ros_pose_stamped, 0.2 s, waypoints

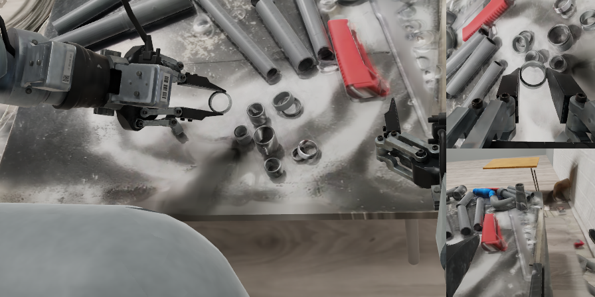R 416 -213 116, 95 14 -29, 14 -99 -3, 101. L 451 42 63, 31 -63 -71, -87 11 -48, 26. Camera -3 -199 699, 50 29 -82, 15 -96 -25
right_pose: {position: {x: 0.4165, y: -0.2129, z: 0.1162}, orientation: {x: -0.801, y: -0.047, z: -0.594, w: 0.053}}
right_gripper: {position: 0.1014}
left_pose: {position: {x: 0.4511, y: 0.0417, z: 0.0632}, orientation: {x: 0.552, y: -0.741, z: 0.375, w: 0.071}}
left_gripper: {position: 0.0256}

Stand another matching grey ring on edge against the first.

left_pose: {position: {x: 0.4442, y: 0.0559, z: 0.0641}, orientation: {x: 0.420, y: -0.824, z: 0.380, w: -0.010}}
left_gripper: {position: 0.0212}
